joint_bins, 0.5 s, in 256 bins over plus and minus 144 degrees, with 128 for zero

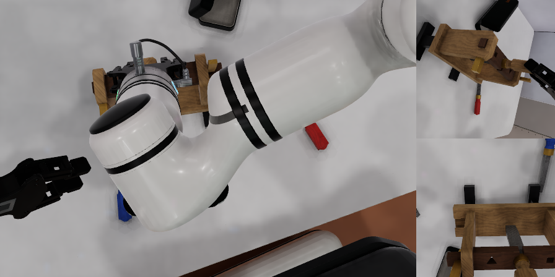R joints 113 97 -154 -73 -101 -80 111, 391 26 246, 48 -10 -87, 26 96 3, 34. L joints -21 -68 99 80 -126 -83 -19, 293 151 293, 0 -84 -55, 21 -54 82, 29. Camera 163 46 923, 17 -7 -98, -41 -91 0

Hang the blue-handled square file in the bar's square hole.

128 123 131 123 132 125 131 136 162 116 132 160 160 157 147 118
